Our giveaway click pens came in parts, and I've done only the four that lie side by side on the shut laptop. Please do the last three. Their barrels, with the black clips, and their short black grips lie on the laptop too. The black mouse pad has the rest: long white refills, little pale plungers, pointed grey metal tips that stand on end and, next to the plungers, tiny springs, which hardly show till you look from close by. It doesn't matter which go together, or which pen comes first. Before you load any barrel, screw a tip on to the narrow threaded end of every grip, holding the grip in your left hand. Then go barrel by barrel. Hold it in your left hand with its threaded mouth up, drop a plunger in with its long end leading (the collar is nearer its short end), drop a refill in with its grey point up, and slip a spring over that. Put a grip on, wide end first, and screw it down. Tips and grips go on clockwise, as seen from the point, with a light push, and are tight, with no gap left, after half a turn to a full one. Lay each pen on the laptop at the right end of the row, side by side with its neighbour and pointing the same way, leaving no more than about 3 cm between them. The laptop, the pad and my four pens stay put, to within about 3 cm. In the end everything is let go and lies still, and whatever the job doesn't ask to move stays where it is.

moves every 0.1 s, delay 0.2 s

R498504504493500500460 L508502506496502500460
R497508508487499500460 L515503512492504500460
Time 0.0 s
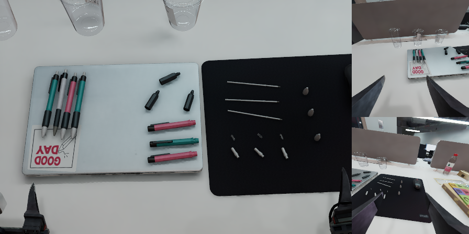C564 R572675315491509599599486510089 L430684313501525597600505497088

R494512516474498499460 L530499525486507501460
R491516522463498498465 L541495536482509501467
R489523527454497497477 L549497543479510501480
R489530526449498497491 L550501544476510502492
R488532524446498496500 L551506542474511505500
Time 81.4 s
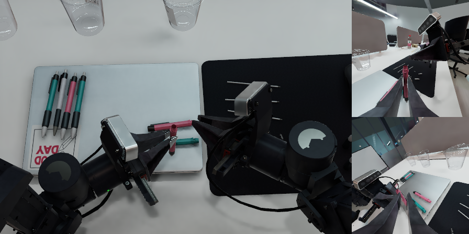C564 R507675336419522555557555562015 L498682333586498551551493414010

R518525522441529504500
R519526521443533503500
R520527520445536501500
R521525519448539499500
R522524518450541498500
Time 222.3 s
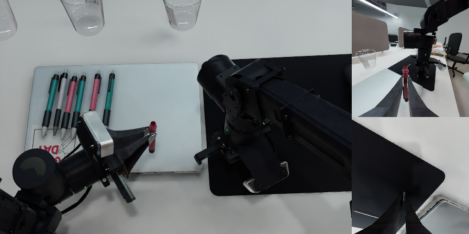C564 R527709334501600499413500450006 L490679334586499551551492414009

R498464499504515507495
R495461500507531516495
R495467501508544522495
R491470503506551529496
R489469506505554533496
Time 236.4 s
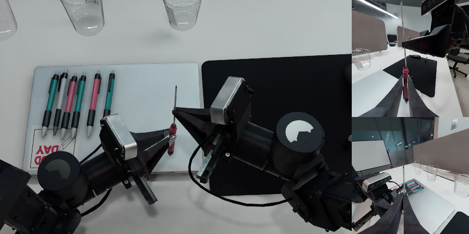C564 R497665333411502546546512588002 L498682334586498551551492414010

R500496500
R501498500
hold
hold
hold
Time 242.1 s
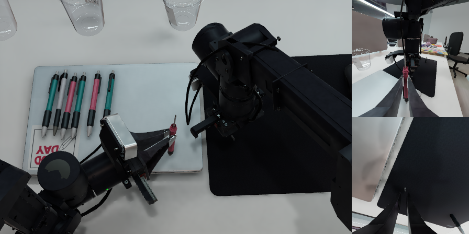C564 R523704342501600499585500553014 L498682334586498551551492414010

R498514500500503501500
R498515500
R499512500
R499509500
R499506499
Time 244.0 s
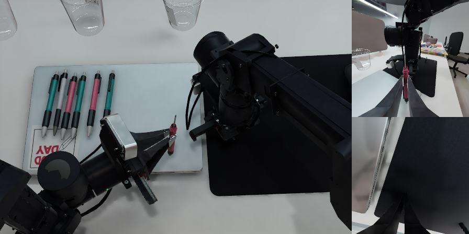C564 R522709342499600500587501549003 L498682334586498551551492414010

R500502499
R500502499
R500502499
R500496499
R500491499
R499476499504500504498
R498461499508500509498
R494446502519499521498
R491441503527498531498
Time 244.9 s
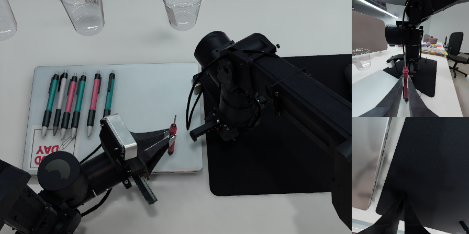C564 R522704341495600501587504549003 L498682334586498551551492414010

R486439506535495539498
R483437509540493542498
R482435509542489542498
R481431507544487542498
R475438502544485539498
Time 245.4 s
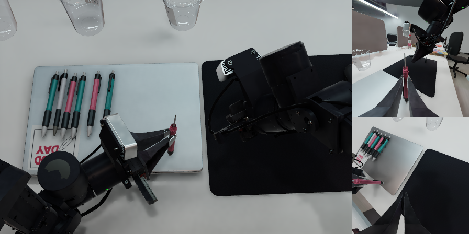C564 R518680340442570541575526561003 L498682334586498551551492414010

R469445497544485536498
R462462491536488527498
R458475486528491520498
R466484488517496512498
R479489494510500507498
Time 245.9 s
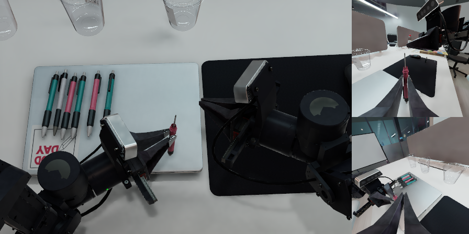C564 R503666336411508545546517587003 L498682334586498551551492414010

R491489500506502503498
R498492502503502502498
R501492503503502501498
R501491502503502501498
R501492502502502501498
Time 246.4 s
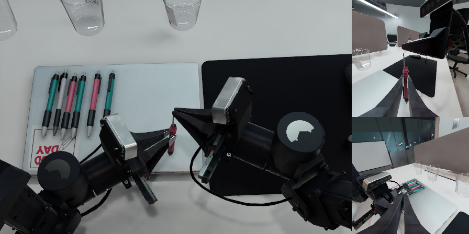C564 R497666333410501544544514589003 L498682334586498551551492414010

R501492502502502501498
R501493502
R500495501
R500496501
R500497501
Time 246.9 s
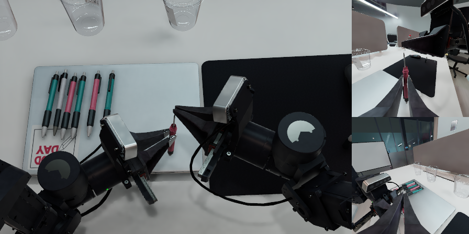C564 R497665334411500546546513588003 L498682334586498551551492414010

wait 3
R500500500
R500501500
R499502500
R499503499
R499503499
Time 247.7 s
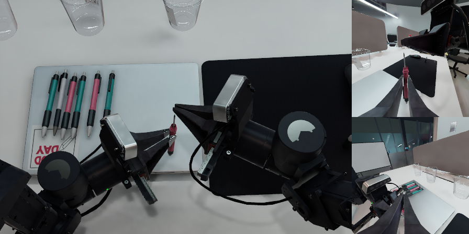C564 R497664334411499546546512588003 L498682334586498551551492414010

R500503499
R500504500
R500504500
R500503499
R500502499
hold
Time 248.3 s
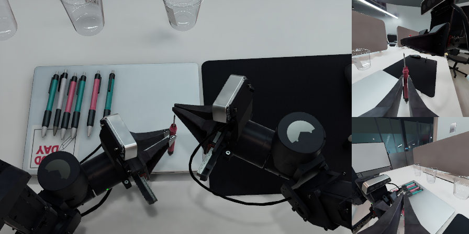C564 R497664334411499546546512588003 L498682334586498551551492414010

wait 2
R500502500
R500503500
R500504500
R500505500
R500503500
hold
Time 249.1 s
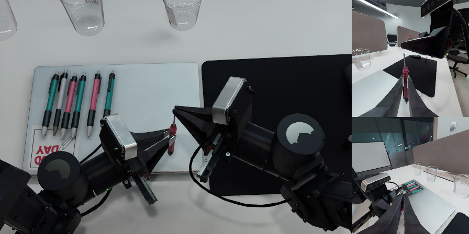C564 R497666334411499546546512588003 L498682334586498551551492414010

R499504499
R499506498
R499506498
R500505499
R500505500
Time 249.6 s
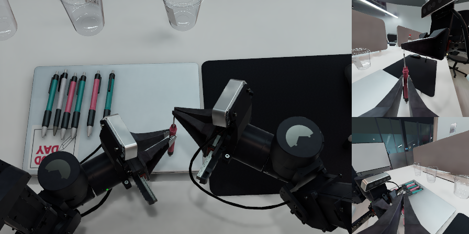C564 R497666334411498546546512588003 L498683334586499551551492414010

R500505500
R500505500
R500505500
R500505500
R500505500
R500504499
R500503499
R500503500
R500503499
R500503499
R500503499
R500503499
R500502500
hold
R500502500
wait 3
R500500500
R500498500
R500495500
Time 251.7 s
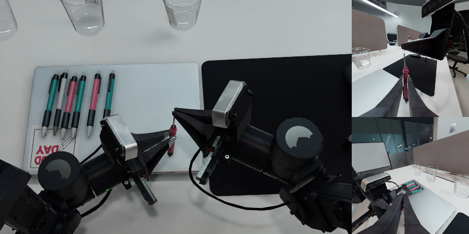C564 R497667334411499546546512588003 L498683334586499551551492414009

R500492500
R500491501
R500491501
R500492501 L500502501
R500492500502499502498 L500502500
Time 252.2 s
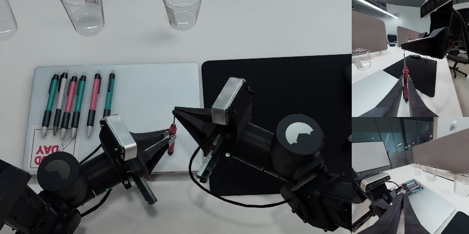C564 R497666334411501546546513588003 L498682334586498551551493414009

R500493500503499502498 L500502500
R500493500503500502498 L500503500
R499492500503500502498 L500503500
R499493500 L500502500
R500493501 L500502500
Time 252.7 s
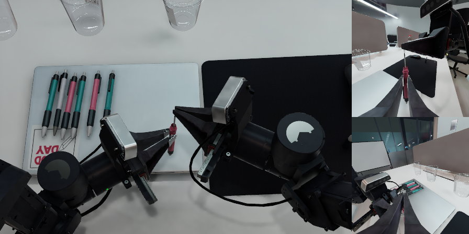C564 R497666334411501546546513588003 L498682334586498551551493414009

R500494501 L499503500
R500494501 L499503500
R500495501 L500503500
R500496500 L500503499
R500496500 L500503499
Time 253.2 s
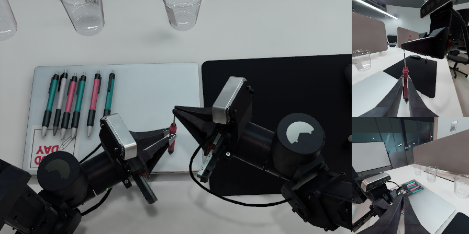C564 R497665334411500546546513588003 L498681334586497551551493414010

R500496500 L500503500
R500496500 L500503500
R500497500 L500503500
R500497500 L500503499
R500498500 L500502499
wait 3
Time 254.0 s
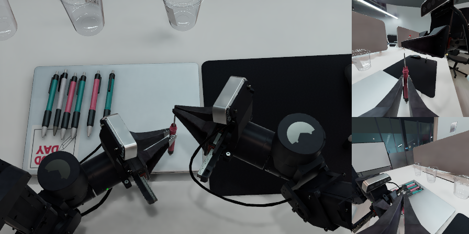C564 R497665334411499546546512588003 L498682334586498551551493414010

hold
R500501500
R500504500
R500506500
R500509500
R500508500
R500505500
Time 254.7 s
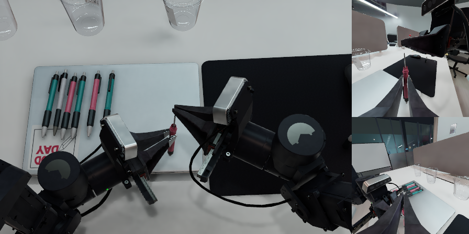C564 R497665334411498546546512588003 L498682334586498551551492414010

R500507499
R499510498
R499508499
R500505500
R501504501
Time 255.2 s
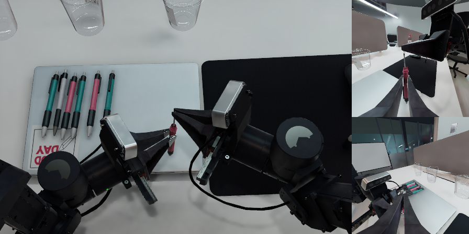C564 R497667333411498546545512589003 L498682334586498551551492414010

R501504501
R501504501
R501504501
R501504501
R501503500
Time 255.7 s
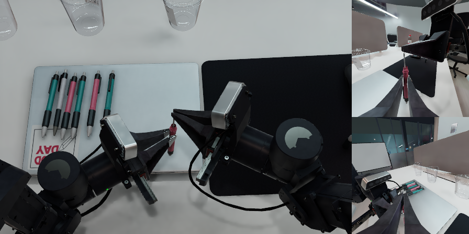C564 R497667333411498546545512589003 L498682334586498551551492414010

hold
hold
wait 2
R500499500500500500514
R500499500500500500512
R500500500500500500508
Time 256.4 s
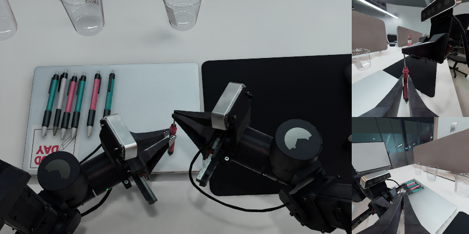C564 R497668333411499546546512588005 L498682334586498551551492414010

hold
hold
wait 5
R506499498
R511498495
R525501492494504496500
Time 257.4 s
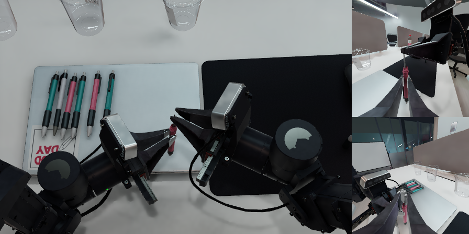C564 R497668333411499546546512588014 L498682334586498551551492414010

R537504491488508493500
R550514496476516485511
R559525502466523479511
R565533503459526474506 L499501499503500502492
R567538501455526472500 L499501497506500504492
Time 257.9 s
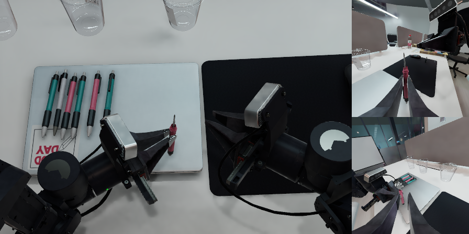C564 R516668332424523560564522573024 L498682334586498551551492414010

R569537498453525471500 L498502493511501509492
R570535495453524472500 L497502491514502513492
R570534492452521473500 L498503492513502512492
R569532490452518474500 L499505493510502510492
R565530489458514479500 L500504496505501506492
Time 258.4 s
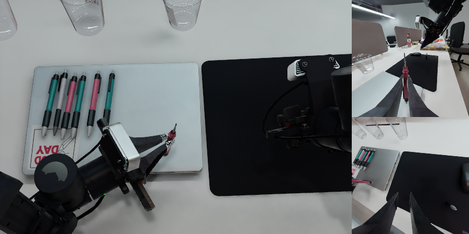C564 R548681337473586543595519523024 L497682331586502550550512414010

R561527488464510483500 L500501497503501502492
R544519490477505490500 L500501499
R529513492487501495500
R512505494494499499500
R504502496497499500500
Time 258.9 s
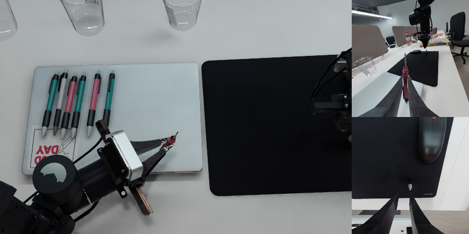C564 R573692337500600502600500502024 L497683330586504550549518415010

R500500496
R500500496
R500500496
R499500496
R499500497
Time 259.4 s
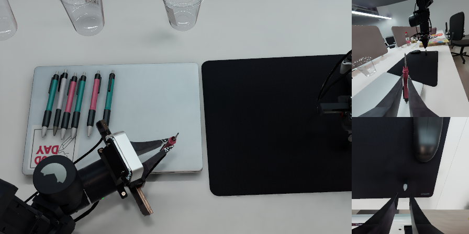C564 R574692336500600501600500502024 L497683330587503549548518414010

hold
hold
hold
R499504500
R499507502
